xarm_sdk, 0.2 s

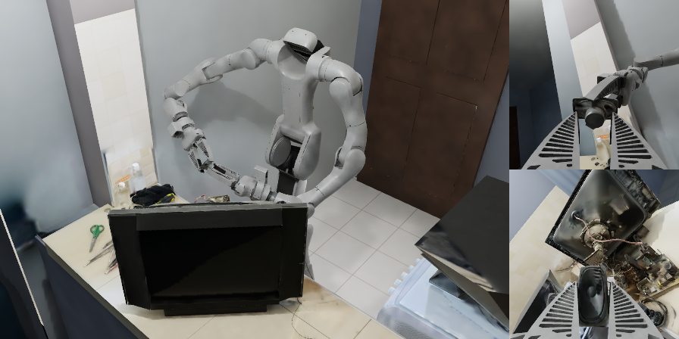R 446 -92 274, 32 89 -31, 44 -43 -79, 54. L 434 -62 258, 34 -89 29, -87 -42 -26, 55. Camera 1511 1123 1347, -61 -55 -56, -67 74 0
right.set_servo_cartesian([445.6, -91.9, 274.3, -111.5, -32.3, -8.0])
right.set_gripper_position(380)
left.set_servo_cartesian([434.2, -62.4, 258.0, -41.6, -66.8, 155.0])
left.set_gripper_position(389)

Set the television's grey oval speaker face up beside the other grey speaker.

right.set_servo_cartesian([445.6, -91.9, 274.3, -111.6, -32.4, -8.0])
right.set_gripper_position(319)
left.set_servo_cartesian([425.3, -39.2, 251.3, -41.7, -66.9, 155.2])
left.set_gripper_position(398)
